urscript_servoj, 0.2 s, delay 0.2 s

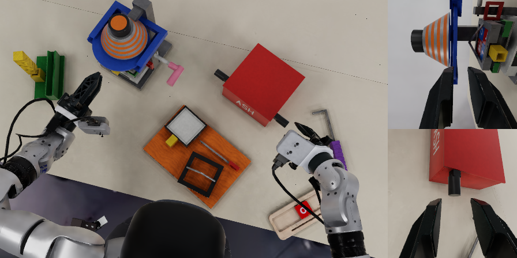R joints -19 -69 11 -12 16 17 36, 318 -192 81, 64 45 -62, 77 -39 50, 31. L joints -23 76 -49 4 14 -3 46, 337 234 114, 93 -35 0, -1 0 -100, 15. Camera 85 -28 911, 23 5 -97, 21 -98 0
servoj([-0.3331, -1.2034, 0.1859, -0.2073, 0.2876, 0.2992, 0.6353]) # right
rq_move(157) # right
servoj([-0.4033, 1.3334, -0.8569, 0.0712, 0.2469, -0.0491, 0.8000]) # left
rq_move(209) # left

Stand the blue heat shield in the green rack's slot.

rq_move(154) # right
servoj([-0.4317, 1.3135, -0.8553, 0.0888, 0.2513, -0.0509, 0.7807]) # left
rq_move(210) # left
